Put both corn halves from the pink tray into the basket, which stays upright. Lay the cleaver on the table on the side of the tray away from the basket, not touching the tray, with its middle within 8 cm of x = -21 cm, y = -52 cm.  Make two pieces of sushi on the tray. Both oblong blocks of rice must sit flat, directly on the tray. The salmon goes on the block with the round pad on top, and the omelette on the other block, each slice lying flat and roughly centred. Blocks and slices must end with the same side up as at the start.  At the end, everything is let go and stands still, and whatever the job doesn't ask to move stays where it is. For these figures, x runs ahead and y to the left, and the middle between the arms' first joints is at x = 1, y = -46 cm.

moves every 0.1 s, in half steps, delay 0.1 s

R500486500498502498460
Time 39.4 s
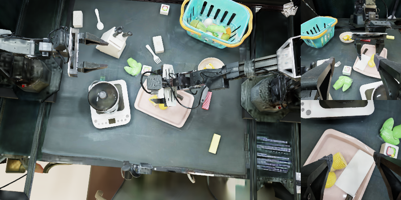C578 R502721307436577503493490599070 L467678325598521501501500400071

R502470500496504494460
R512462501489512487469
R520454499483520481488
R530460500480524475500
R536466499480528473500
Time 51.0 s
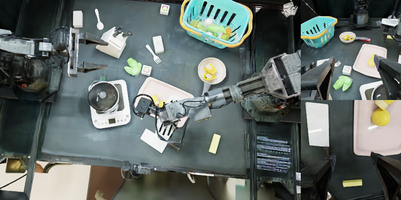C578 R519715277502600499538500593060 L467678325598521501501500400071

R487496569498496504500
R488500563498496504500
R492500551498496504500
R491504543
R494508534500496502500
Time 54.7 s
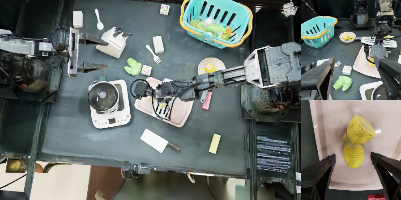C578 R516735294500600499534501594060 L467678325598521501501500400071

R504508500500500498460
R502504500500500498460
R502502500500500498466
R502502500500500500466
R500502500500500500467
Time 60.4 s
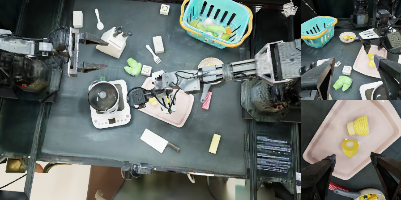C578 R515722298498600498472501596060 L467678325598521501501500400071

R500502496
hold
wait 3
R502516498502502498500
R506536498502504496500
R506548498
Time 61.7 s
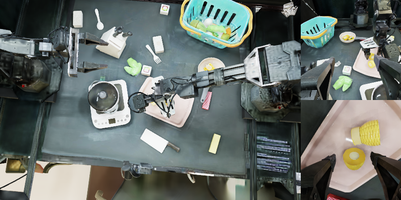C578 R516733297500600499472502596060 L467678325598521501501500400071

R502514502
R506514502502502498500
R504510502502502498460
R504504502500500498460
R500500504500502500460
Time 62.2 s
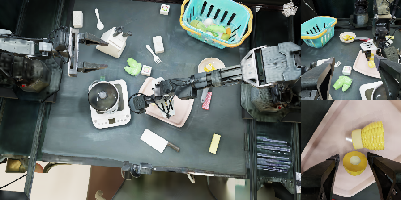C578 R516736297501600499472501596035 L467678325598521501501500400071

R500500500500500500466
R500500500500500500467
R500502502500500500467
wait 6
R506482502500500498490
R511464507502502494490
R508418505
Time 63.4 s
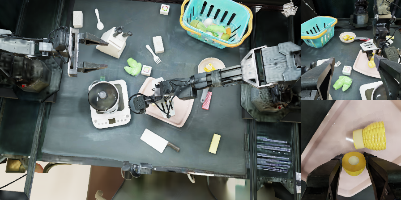C578 R518736297504600499472502596034 L467678325598521501501500400071

R496374506
R495348516501500508490
R504346528501498508490
R524364554501498508490
R542380577500502506490
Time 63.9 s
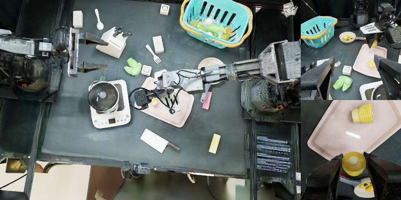C578 R521712300506600499469503595034 L467678325598521501501500400071

R546412583500502506490
R550440579
R551458573
R538470551
R538478551
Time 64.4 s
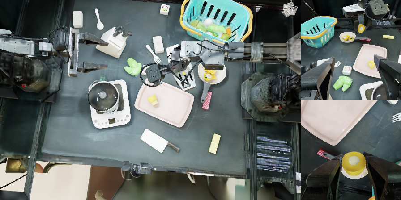C578 R530700316503600499469502595034 L467678325598521501501500400071

R542482559500500502490
R549480571
R538482557
R540486555500502502490
R546490557
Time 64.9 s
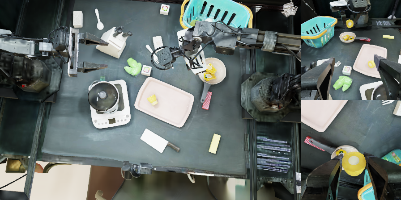C578 R538698328503600499467502595034 L467678325598521501501500400071

R551490567500500504490
R553492572
R551492573
R547494567
R549494563500502502490
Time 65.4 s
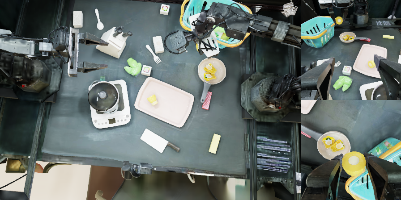C578 R549697342502600498466502594034 L467678325598521501501500400071

R551492565
R549492563
R549494565
R549498565500500502490
R547498563
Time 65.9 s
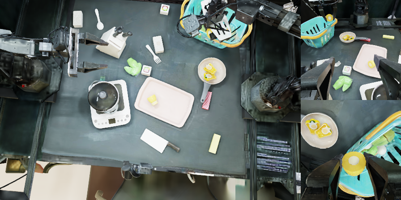C578 R559697356501600499465502594034 L467678325598521501501500400071

R547508565
R547518565
R547524569
R532514548
R525526540
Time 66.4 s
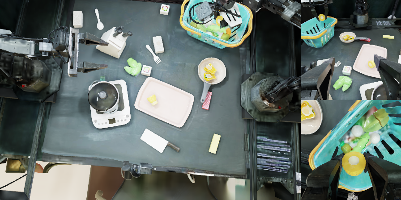C578 R569701369500600499465501594034 L467678325598521501501500400071

R523536536500500500490
R523542536
R520532523
R515530513
R511532507
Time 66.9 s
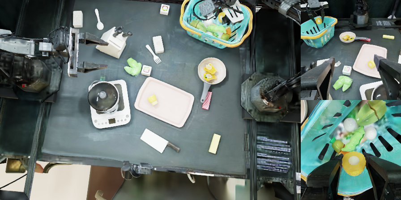C578 R572708375500600499464501593034 L467678325598521501501500400071

R509532507
R510524505
R508518503
R508518501
R508518501
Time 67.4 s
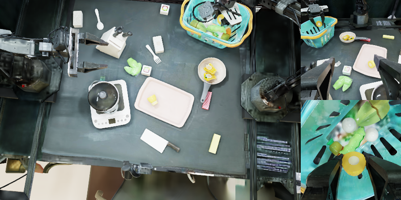C578 R572713376500600499464501593034 L467678325598521501501500400071

R508516499
R508518499
R506516500
R506512500
R506506500
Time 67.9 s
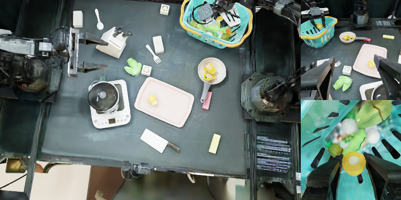C578 R572716376500600499464501593034 L467678325598521501501500400071

R506504500
R508504499
R506502500
R506500500
R504500500
hold
hold
hold
R504500500
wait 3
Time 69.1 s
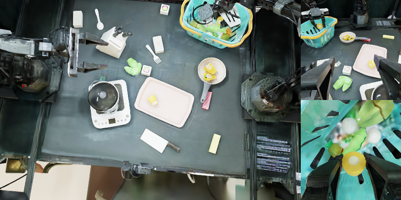C578 R573717376500600499465501594034 L467678325598521501501500400071

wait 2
R496514498
R494528496500500502490
R494536496
R494534498
R496528498
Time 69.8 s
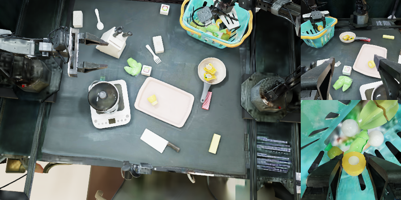C578 R573722376500600498465501594034 L467678325598521501501500400071

R496522498
R496516498
R498514496
R498510496500498500522
R498506496500498500522
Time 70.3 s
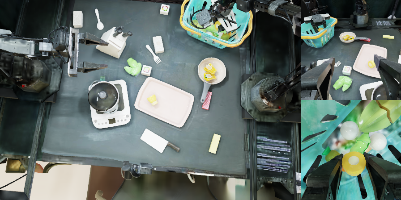C578 R573725376499600499465501594036 L467678325598521501501500400071

R498506496498498498518
R498502498
R496500498
R494496500
R494496502
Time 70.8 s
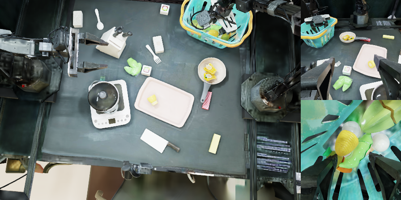C578 R573726375500600497465502594054 L467678325598521501501500400071

R494472502
R494444502
R490402501504506502507
R484372503506516504507
R471362488506528504500
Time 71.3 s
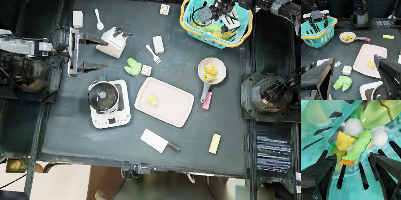C578 R574715375501600496470504595060 L467678325598521501501500400071

R458364471506536504500
R445394456504532504500
R440422448504528504500
R453450461504518502500
R449466460506516504500
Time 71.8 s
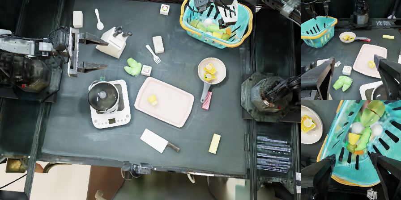C578 R565697366501600496495504600060 L467678325598521501501500400071

R445476454506520504500
R436478444506524504500
R433484439504524504500
R435484438504524504500
R436484440504524504500
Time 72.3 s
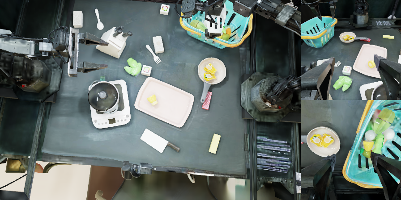C578 R554695354502600496515504599060 L467678325598521501501500400071

R433484439504524504500
R431486439504524504500
R451490459504514504500
R453492459502514504500
R447492454502520504500
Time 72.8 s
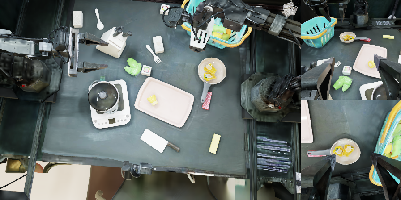C578 R544695343501600497533503594060 L467678325598521501501500400071

R453490461502514504500
R447490454502514504500
R442490450502522504500
R449490454502516504500
R446490450502516504500
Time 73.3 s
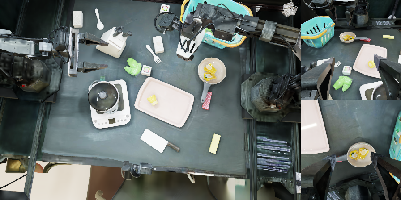C578 R535695332501600497548502588060 L467678325598521501501500400071

R442490446502520504500
R446490452502518504500
R444490446502518504500
R440492442502522504500
R442492444502520504500
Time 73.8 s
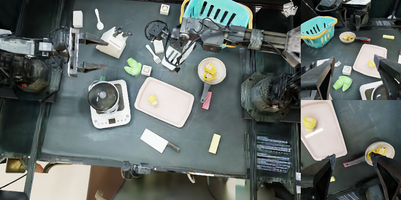C578 R525695322502600497563501578060 L467678325598521501501500400071

R442496442502520504500
R438500440502522504500
R440504440502522504500
R442514440502522506500
R444526444502524506500
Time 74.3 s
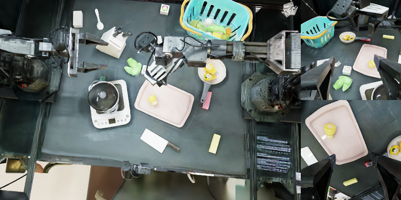C578 R514698310502600497577500564060 L467678325598521501501500400071

R446534448502524506500
R453544457502520506500
R461554465502518506500
R468554472502516506500
R478534479502510504500
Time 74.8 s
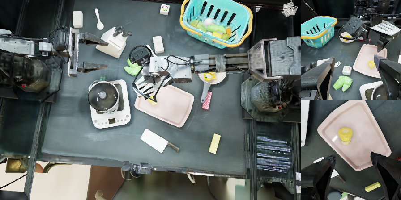C578 R506711302501600497587500549060 L467678325598521501501500400071

R489530487
R493530490
R493532490
R495520492
R496514494
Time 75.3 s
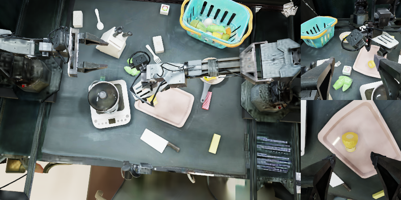C578 R505718301501600498588500547060 L467678325598521501501500400071

R495512492
R496514494
R495510492
R496508494
R498510494
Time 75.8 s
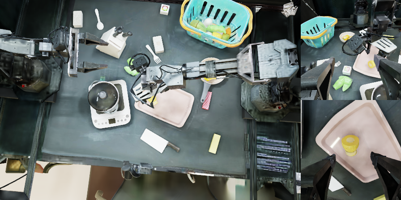C578 R505722301501600498588500547060 L467678325598521501501500400071

R497506492
R495502492
R496500494
R495498492
R495494492
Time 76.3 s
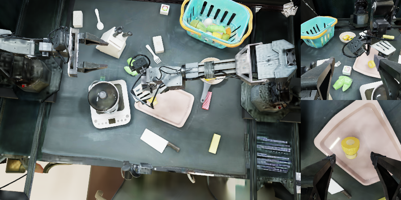C578 R505724301501600498588500547060 L467678325598521501501500400071

R498494494
R496492494
R497494492
R494492494
R495492492
R496492494
R496492494
R496492494
R496492494
R495492492
R495492492
R493502492504492506500
R489514489505484508500
R491528489505486508500
R493538490502490506500
R495534492502494504500
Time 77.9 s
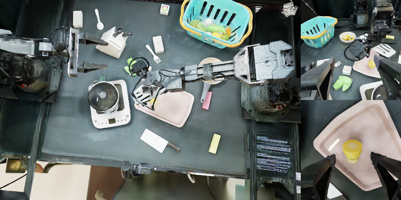C578 R504730300499600499586501551060 L467678325598521501501500400071

R496530494
R496520494
R497514492
R498508494
R500508494502496500500
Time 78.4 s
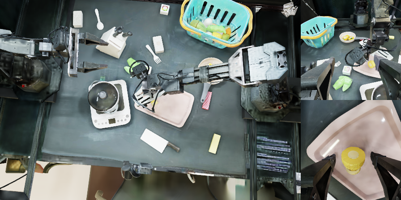C578 R505736300499600499586501551060 L467678325598521501501500400071

R500502494502496500460
R497498492502496500460
R498498496502498500460
R498498494502496502467
R498498496502496502468
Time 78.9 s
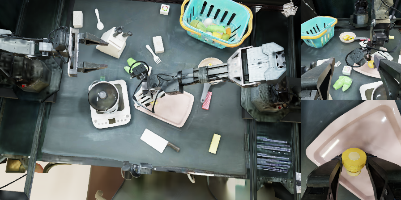C578 R504736300499600499586501552033 L467678325598521501501500400071

R498498496502498502468
R500498496502498500468
R500472496
R498444496
R496416496502494504490 L504500506500498500479
R486392495503492508490 L511500509500496500479
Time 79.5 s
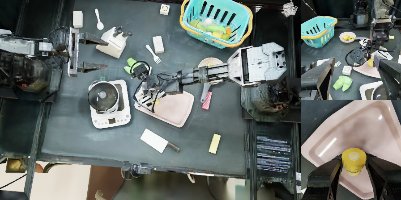C578 R507733300504600499586497552033 L467678325598521501501500400063

R480386495501490510490 L515498513500496500488
R484408495501492510490 L513494513
R486418499501492510490 L515492515500496498500
R488422501503492510490 L515492517
R490426503503492510490 L517492517502494498500
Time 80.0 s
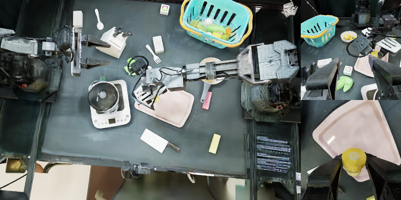C578 R506721300504600499583497555033 L469679327598522502502500400051

R490432505503492510490 L515492517502494498500
R488438505501494512490 L513490513
R488444505501494510490 L509492511
R488446505501496510490 L509492509
R488450505503496510490 L509492509
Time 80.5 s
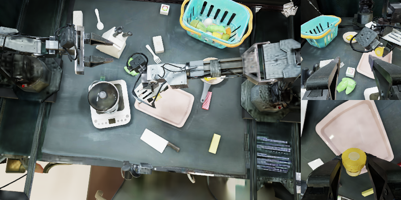C578 R507713300504600499581498559033 L471679329598522504504501400051

R490450505503496510490 L509492509500496498500
R488448507503496512490 L509492511
R486454507503496512490 L507492510
R486460505501498510490 L504492506
R488466505501498510490 L502492506
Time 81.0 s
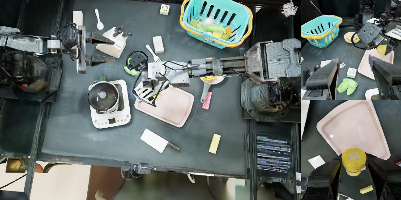C578 R507710301504600499580498560033 L472679329597522505505501400051

R488468503501500510490 L504492506
R488468503503500510490 L502492506
R488468501503498510490 L502492506
R488468501503498510490 L502492506
R486468503503500510490 L502492506
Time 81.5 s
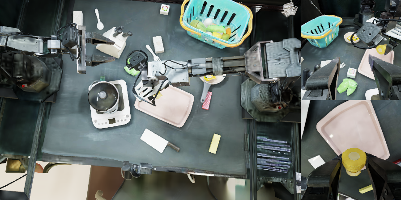C578 R507710301504600499580498560033 L472679329597522505505501400051

R486468501501500510490 L502492506
R488470503503500510490 L502492506
R488470501503498510490 L504490506
R488470501503498510490 L504492506
R488470501501500510490 L502492506
R490470501503500510490 L502490506
R488470501503500510490 L502492506
R490470503503498510490 L502492506
R490470501503498510490 L502492506
R501448518501494510490 L511492513494494502500
R515430537501492508490 L520492521486490507500
R524414552503490508490 L524494526483486511500
R517430543503494508490 L518496523487490509500
R523442544503492508490 L518494521487490509500
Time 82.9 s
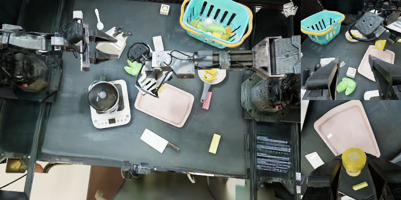C578 R510703307503600498577499564033 L475679332596527508510494401051

R532448550503488508490 L520494525487488509500
R541446563503488508490 L524494526483486511500
R530456552502492506490 L518494523489490509500
R532464552502492506490 L520492523487490509500
R538470555502490506490 L524492526485488509500
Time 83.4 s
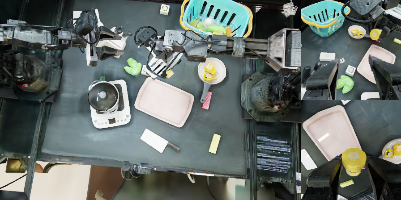C578 R517696318502600498571500570033 L479680336592537511518484403051

R545470567502490506490 L526492530481484511500
R532474552502494506490 L520490525486488507500
R532478552502492506490 L520492525487488509500
R536480554502488506490 L522490526485486509500
R543482563502490506490 L524490528483484511500
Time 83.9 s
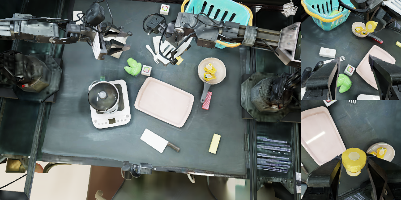C578 R526694330502600498565500576033 L484680340587547513529472408051

R547482571502492506490 L526490532483484511500
R547484571502490506490 L526492532483484513500
R543484565504490506490 L524490530483484511500
R543484563504490506490 L524490530483482509500
R543484565504488504490 L524490530483482509500
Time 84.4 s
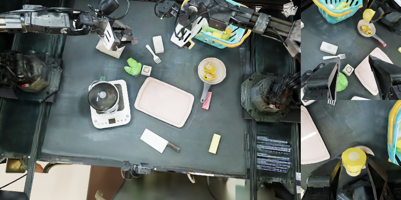C578 R536694345501600497559501581033 L489681345580558516543463417051

R545486569502488504490 L526488532483482511500
R534486554502492504490 L520488527489486509500
R534486552504494504490 L518488525488486507500
R536488556504490504490 L520490527486484507500
R543490565504488504490 L522488530485482509500
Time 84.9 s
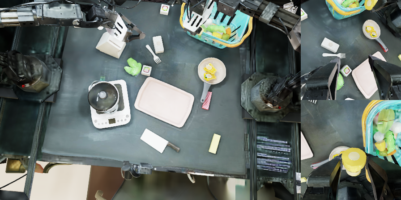C578 R544693357501600497553502585033 L494681348573566516554459426051

R536490554504494504490 L516488527488486507500
R534498554504494504490 L516490523488486507500
R534506556504490504490 L518490527488484507500
R539514563502488502490 L520492527486484507500
R538534561502490502490 L518492527488484507500
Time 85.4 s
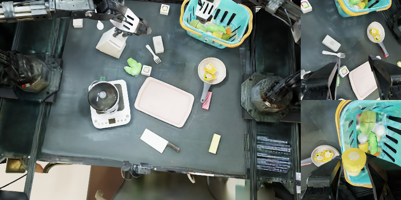C578 R554695370500600498546502589033 L498683353565575516566456439051

R534548554502490502490 L518490529488484507500
R530556550502490502490 L518492527488484507500
R520540533502494500490 L512490521494488502500
R512546525 L518494529492480505500
R509560519 L527502536491472509500
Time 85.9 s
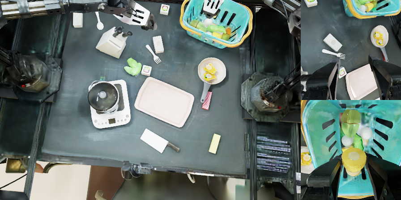C578 R561705380500600498541502591033 L502685356557580516575456451051

R505548514 L520498531494478506500
R505538510 L520508533495476510500
R500532506 L525516536495470512500
R498528504 L525532536493464519500
R500520504 L523540534495462520500
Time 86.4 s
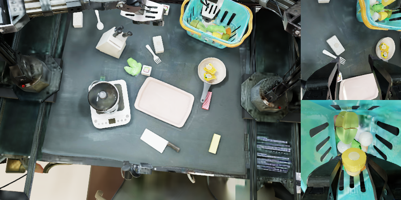C578 R561715381500600498541502591033 L508693363543588521589463474051

R500510504 L516542525498464522500
R498502504 L511540515502468524500
L505540510504468526500
R500498504 L501542508504468528500
R500498504 L500540506506470528500
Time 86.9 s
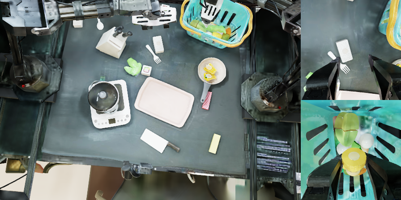C578 R561717381500600498541502591033 L510706365519594527598481498051

L498536506508472527500
R500496502 L498526506510476523500
R500496502 L496518506511478519500
L500514506509486509500
R500496502 L502510506506494502500
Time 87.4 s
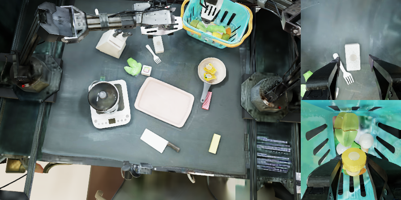C578 R561717381500600498541502591033 L509720365492594532598502517051

R500496502 L502504506
R500496502 L502494506
R498496502 L498496506
R498496504 L498496506
R498494502 L496498504
